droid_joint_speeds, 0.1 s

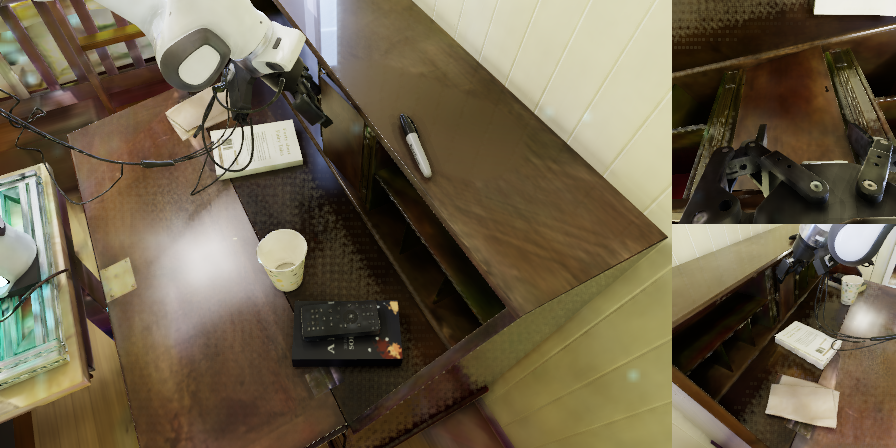R joints 12 19 -18 -122 -4 175 13, 709 -75 169, 56 -13 -82, 22 98 0, 88. Camera 435 -695 778, 24 50 -84, 90 -43 0

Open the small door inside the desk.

[0.02, -0.16, -0.06, -0.25, -0.04, 0.09, -0.02, 0.00]
